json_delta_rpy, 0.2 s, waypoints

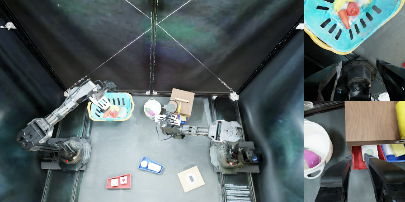R 235 -114 94, 67 -18 -72, -24 -97 2, 20. L 210 284 254, -2 2 -100, -66 -75 0, 62. Camera -222 7 1252, 43 -1 -90, 1 -100 2

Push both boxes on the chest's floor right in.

{"right": {"position": {"x": -42.1, "y": -3.5, "z": -0.1}, "rotation": {"roll": 0.4, "pitch": -1.4, "yaw": 0.6}, "grip": 0.46}, "left": {"position": {"x": -0.1, "y": 0.1, "z": -0.1}, "rotation": {"roll": 0.0, "pitch": 0.1, "yaw": 0.1}}}
